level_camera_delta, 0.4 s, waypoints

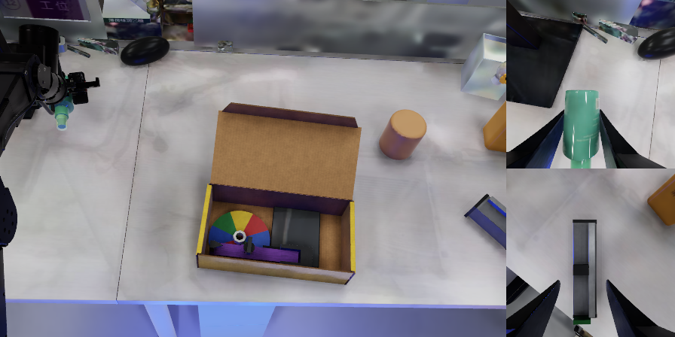R 582 774 345, -27 91 32, 76 -1 65, 66. L -333 791 625, -11 84 52, 98 0 21, 47. Camera 857, 6 86 51, 100 -7 0

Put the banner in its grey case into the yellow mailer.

R500500500 L620416407503508488455
